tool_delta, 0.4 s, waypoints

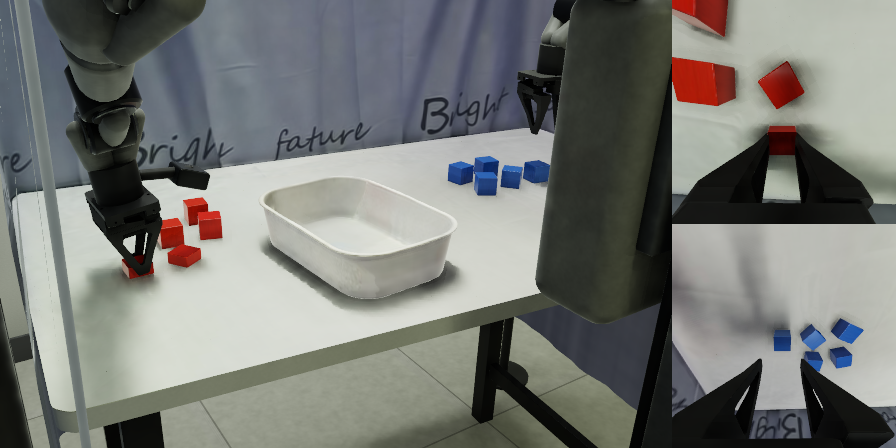R 359 288 1114, -1 100 0, -92 0 -38, 47. L -250 373 763, 11 99 6, 54 -1 -84, 29. Camera 390, 0 39 92, 100 0 0

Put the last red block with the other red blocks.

R500500500500500500501 L500498500500500500519
